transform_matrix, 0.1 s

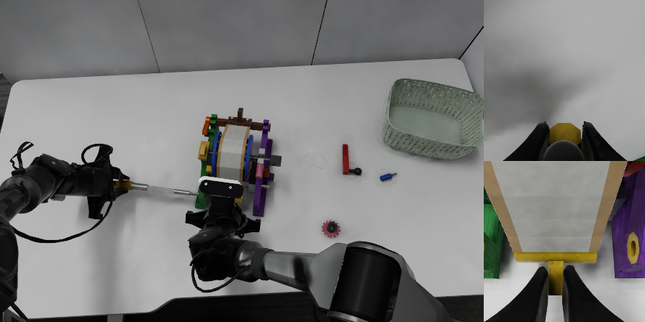R 290 46 55, 61 -10 -79, -17 -99 0, 9. L 356 276 52, 30 -31 -90, 92 -17 36, 20. Camera 14 11 861, 43 0 -90, -4 -100 -2
right matrix: 0.776 -0.172 0.607 0.290 -0.138 -0.985 -0.102 0.046 0.616 -0.004 -0.788 0.055; gripper: 0.009
left matrix: 0.264 0.917 0.300 0.356 0.936 -0.167 -0.311 0.276 -0.235 0.362 -0.902 0.052; gripper: 0.020

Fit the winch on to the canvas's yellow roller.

right matrix: 0.776 -0.172 0.608 0.290 -0.138 -0.985 -0.103 0.046 0.616 -0.004 -0.788 0.055; gripper: 0.000
left matrix: 0.263 0.918 0.296 0.355 0.934 -0.166 -0.316 0.265 -0.241 0.360 -0.901 0.052; gripper: 0.000
